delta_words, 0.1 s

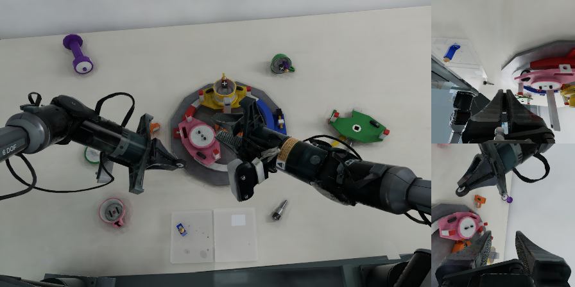R -10 503 273, -76 34 55, -13 -92 38, 37. L -116 593 240, 67 74 -7, 0 9 100, 7. Camera 695, -4 90 43, 100 4 0

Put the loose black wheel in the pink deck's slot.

R right 41 up 17 away 9 tipnear 8 cw 9 tipleft 5 close 1 L left 4 down 13 tipaway 5 cw 9 tipleft 7 close 7
